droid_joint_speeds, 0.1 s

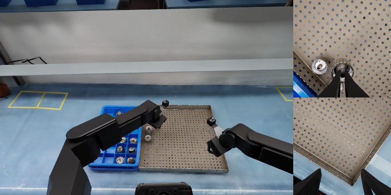R joints -67 61 84 -114 -77 -23 61, 414 -254 140, 29 16 -94, 50 -86 1, 60. L joints 69 -8 -83 59 71 9 -66, 578 -15 90, 22 -18 -96, -66 -75 -1, 6. Camera -20 20 843, 73 2 -68, 0 -100 -3

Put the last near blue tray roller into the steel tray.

[0.00, 0.00, 0.00, 0.00, 0.00, 0.00, 0.00, 0.40, -0.10, 0.05, -0.04, -0.19, -0.03, -0.13, 0.09, 1.00]
